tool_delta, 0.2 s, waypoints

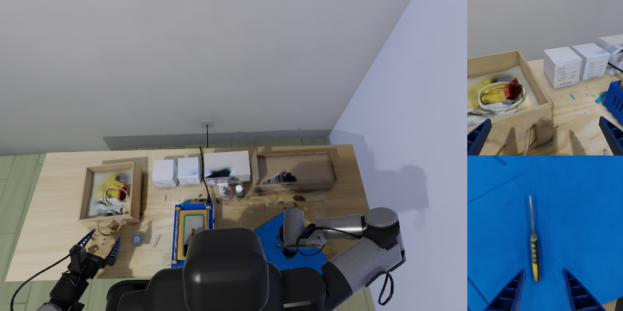R 200 1158 164, 5 100 -2, 9 -3 -100, 36. L -481 1009 176, 27 25 93, 96 -3 -27, 101. Camera 1205, -1 89 45, 100 1 0

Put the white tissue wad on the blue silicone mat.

R470500482499516502501
